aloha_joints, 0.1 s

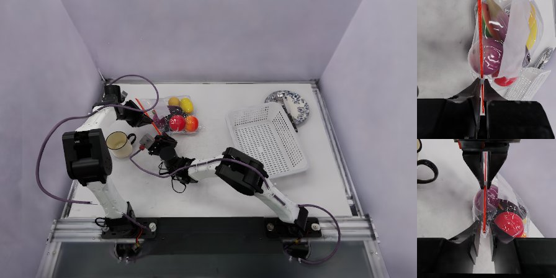R joints 65 138 87 45 35 -35, 360 207 100, 86 50 -8, 44 -65 62, 13. L joints 8 106 77 -30 26 -39, 432 268 112, 51 -37 -78, 46 -65 61, 9. Camera -170 2 944, 52 1 -86, 0 -100 -1
[0.137, 1.857, 1.345, -0.529, 0.451, -0.676, 0.10, 1.132, 2.410, 1.527, 0.779, 0.612, -0.611, 0.15]

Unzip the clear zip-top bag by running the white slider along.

[0.090, 1.744, 1.200, -0.458, 0.409, -0.720, 0.00, 1.132, 2.410, 1.527, 0.779, 0.612, -0.611, 0.00]
